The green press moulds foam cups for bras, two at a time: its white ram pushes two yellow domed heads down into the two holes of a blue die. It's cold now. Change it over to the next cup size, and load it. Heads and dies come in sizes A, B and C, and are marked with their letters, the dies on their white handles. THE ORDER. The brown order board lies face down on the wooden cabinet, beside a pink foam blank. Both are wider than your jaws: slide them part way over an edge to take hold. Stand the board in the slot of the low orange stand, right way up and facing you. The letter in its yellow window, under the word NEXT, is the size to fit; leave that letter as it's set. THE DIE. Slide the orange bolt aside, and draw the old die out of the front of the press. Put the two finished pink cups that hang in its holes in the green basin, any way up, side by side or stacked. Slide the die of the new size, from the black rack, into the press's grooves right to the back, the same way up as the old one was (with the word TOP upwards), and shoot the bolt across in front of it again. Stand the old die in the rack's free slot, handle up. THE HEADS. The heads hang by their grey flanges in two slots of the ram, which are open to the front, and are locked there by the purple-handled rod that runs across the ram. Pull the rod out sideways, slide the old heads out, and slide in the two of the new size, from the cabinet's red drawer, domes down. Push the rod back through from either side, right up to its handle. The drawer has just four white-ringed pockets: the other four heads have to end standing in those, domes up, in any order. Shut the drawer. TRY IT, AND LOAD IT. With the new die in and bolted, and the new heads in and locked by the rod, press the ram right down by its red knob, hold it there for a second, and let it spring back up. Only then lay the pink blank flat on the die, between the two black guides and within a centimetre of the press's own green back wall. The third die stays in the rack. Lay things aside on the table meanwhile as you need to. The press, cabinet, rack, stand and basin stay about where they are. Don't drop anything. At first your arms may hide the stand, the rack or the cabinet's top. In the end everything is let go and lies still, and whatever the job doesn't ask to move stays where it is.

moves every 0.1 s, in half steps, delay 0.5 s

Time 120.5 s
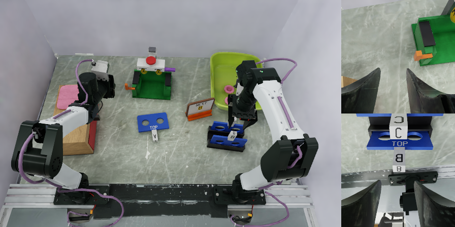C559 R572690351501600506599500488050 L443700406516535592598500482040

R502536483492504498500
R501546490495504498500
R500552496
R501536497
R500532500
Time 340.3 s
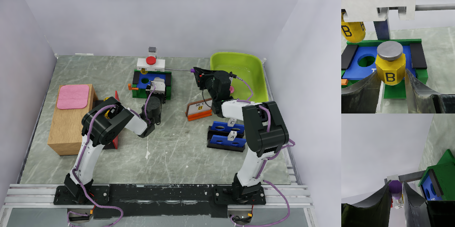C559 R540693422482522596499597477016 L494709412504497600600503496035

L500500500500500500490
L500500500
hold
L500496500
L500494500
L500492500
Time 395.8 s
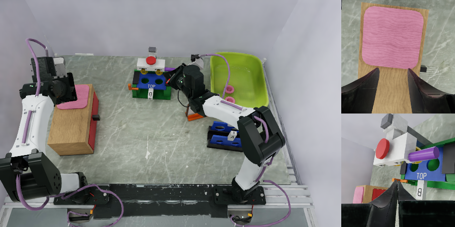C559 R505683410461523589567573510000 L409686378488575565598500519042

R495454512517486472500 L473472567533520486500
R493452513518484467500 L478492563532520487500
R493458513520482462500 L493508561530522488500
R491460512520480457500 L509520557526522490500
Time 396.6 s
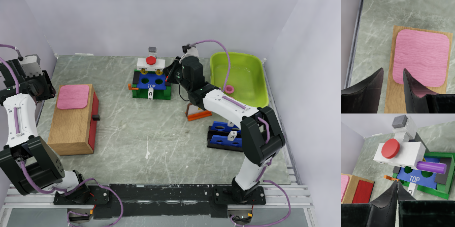C559 R504678410455525586581551528000 L390686384492566575598491519031

R474496515513476449500 L526480543518516492500
R467514527508480457500 L526482538516516491500
R461522540506484465500 L526484538516516491500
R458528553503490476500 L528484537516516491500
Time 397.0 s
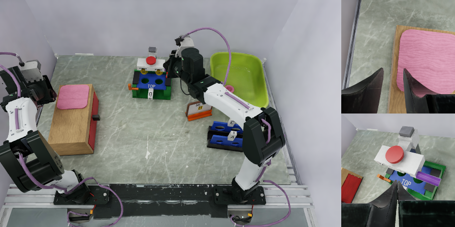C559 R503670411452525584587530540000 L388693385494565576598490517031

R460530552501494486500 L528484537516516491500
R464528547498496492500 L528486537513516490500
R469522540 L528486535513516490500
R471516534 L528486535513516490500
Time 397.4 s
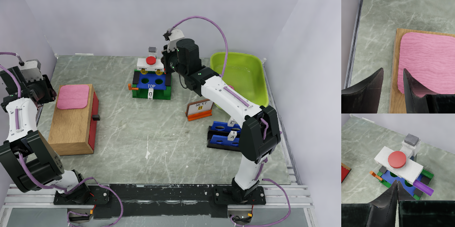C559 R499666413449529581585507551000 L388693385493563577598490516031

R474514528 L528484535515516490500
R478514526 L528484535515516490500
R479512523 L528484535515516490500
R479512523 L528484535513516490500
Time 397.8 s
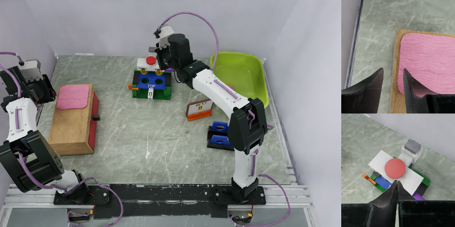C559 R495670420449534579584500554000 L388693386493563578598491516031

R480512522 L528484535513516490500
R479514521 L527484533513514490500
R481512520 L526482531514514492500
R484506516 L525480529514512492500
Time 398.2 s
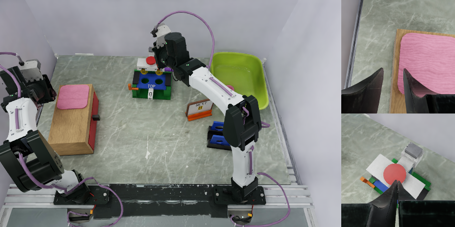C559 R492672423449534579584500554000 L388693386494563578598490516031

R484500513 L525482529512512493500
R484496513 L526484527512512493500
R486496512 L526484527511512491500
R486496512 L526484527511512491500
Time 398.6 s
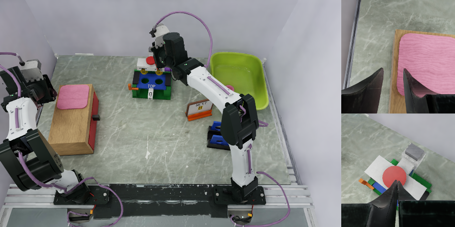C559 R491674425449535579584499554000 L388693386495563578598489515031

R486496512 L526484527511512491500
R486496512 L526484527511512491500
R486496512 L526484527511512491500
R486496512 L526484527511512491500
R486496512 L526484527511512491500
R488498511 L523486524510512492500
R490500508 L517488518508508493500
R493500504 L514488513505506497500
R495496503 L510486510505504497500
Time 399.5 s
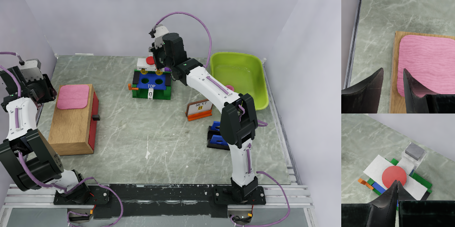C559 R491675425449535579584499554000 L388693387495562579598490514031

R495494503 L509486509
R495494503 L507488508
R495494503 L507488508
R495494503 L506488506
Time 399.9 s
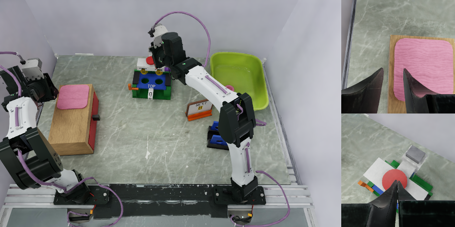C559 R490676426449535578584500555000 L389693389499560580599487511031

R495496503 L504488507
R497496502 L504488507
R497496502 L504488507
R498496501 L504488507
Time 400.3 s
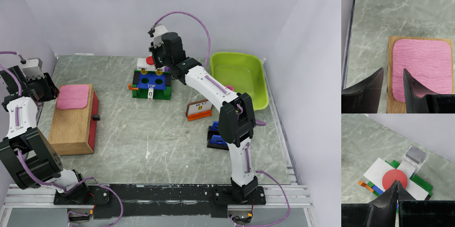C559 R490675426449535578584500555000 L390693389500559581599486510031

R498496501 L504488507
R498496501 L504490507
R498496501 L503490505
R498496501 L501490506
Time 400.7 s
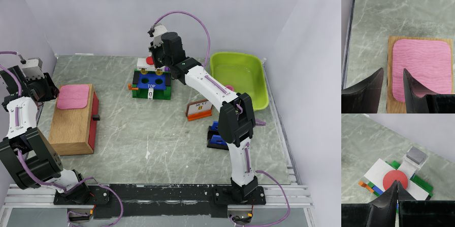C559 R490675426449535578584500555000 L390692389501559581599486509031

R498498501 L500492504
R498498501 L500492504
R498498501 L500494504
L500494504
L500494504
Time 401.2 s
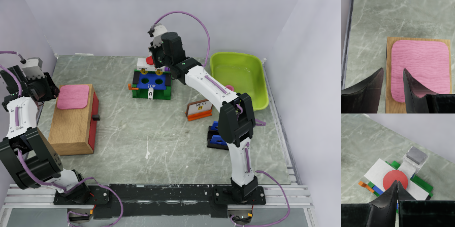C559 R490675426448534578584500555000 L391692389501559581598485509031

L500494504
L500492504
L499494503
L501496502
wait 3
R500506500
R498510501
R496520500
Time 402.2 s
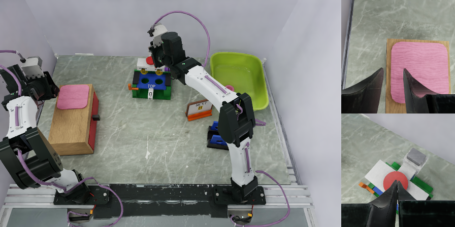C559 R489674427448533579584500555000 L391691390502558581599485509031

R493534499
R495558498
R497582495494500497500
R502604495492500493500
R505606497490502494500
R506594494490502494500
R510612490485502490500
R511626487479502487500
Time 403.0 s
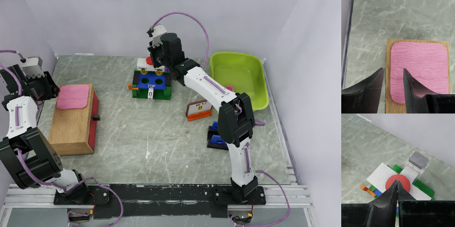C559 R488676427447531579583500556000 L391691390502558581599485509031

R514638483477500483500
R515644482473502481500
R516648480470502480500
R518642479470502478500
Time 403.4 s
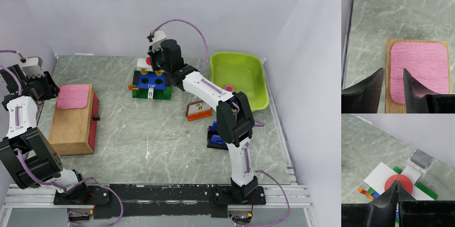C559 R487679428446526580583500556000 L391691390502558581599485509031

R519644476468500479500
R520640475467500477500
R520642475467502477500
R520640475467502477500
